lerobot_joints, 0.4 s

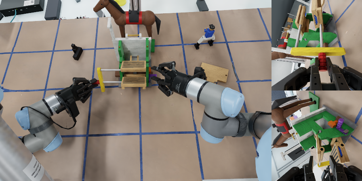R joints 88 -69 138 -214 -46 90, 519 -68 178, 60 68 -42, -59 2 -81, 39. L joints -66 -132 -140 42 22 118, 532 198 89, 61 -73 -30, -43 2 -90, 20. Camera 175 -20 791, 40 4 -91, -2 -100 -5
{"right_j1.pos": 88.4, "right_j2.pos": -68.7, "right_j3.pos": 137.6, "right_j4.pos": -213.6, "right_j5.pos": -45.8, "right_j6.pos": 90.3, "right_grip.pos": 44, "left_j1.pos": -65.9, "left_j2.pos": -131.7, "left_j3.pos": -140.2, "left_j4.pos": 42.3, "left_j5.pos": 22.5, "left_j6.pos": 118.2, "left_grip.pos": 23}

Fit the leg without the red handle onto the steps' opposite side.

{"right_j1.pos": 88.4, "right_j2.pos": -68.7, "right_j3.pos": 137.6, "right_j4.pos": -213.6, "right_j5.pos": -45.8, "right_j6.pos": 90.3, "right_grip.pos": 45, "left_j1.pos": -67.4, "left_j2.pos": -132.4, "left_j3.pos": -139.8, "left_j4.pos": 45.1, "left_j5.pos": 23.4, "left_j6.pos": 115.4, "left_grip.pos": 0}
